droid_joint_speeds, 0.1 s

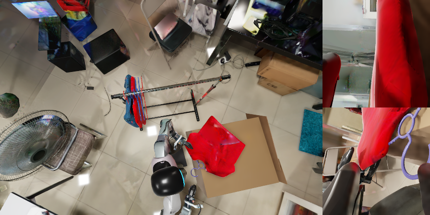R joints 37 -44 -6 -6 76 36 51, 157 -174 74, 61 75 -25, 19 -44 -88, 40. L joints -29 54 -106 15 35 9 68, 208 76 15, 62 -79 1, -1 -2 -100, 65. Camera 18 209 1222, 4 18 -98, 97 -23 0

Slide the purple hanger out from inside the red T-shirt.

[-0.16, 0.07, 0.11, 0.22, 0.11, 0.18, -0.06, 0.49, 0.00, 0.00, 0.00, 0.00, 0.00, -0.01, 0.01, 0.13]
